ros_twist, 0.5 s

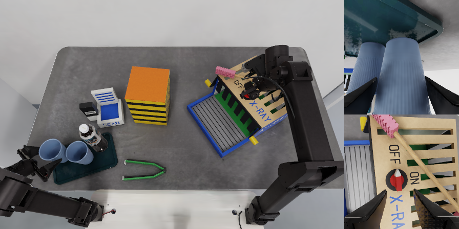R 421 -289 243, 39 1 -92, 44 -88 17, 42. L 203 477 98, 63 -51 -59, 62 78 -1, 73. Camera 2 8 893, 43 1 -90, 2 -100 0

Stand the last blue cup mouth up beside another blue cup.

right_twist: {linear: {x: 0.026, y: 0.002, z: -0.070}, angular: {x: -0.01, y: 0.14, z: 0.01}}
right_gripper: {position: 0.042}
left_twist: {linear: {x: -0.002, y: 0.002, z: -0.037}, angular: {x: -0.02, y: 0.00, z: 0.00}}
left_gripper: {position: 0.069}
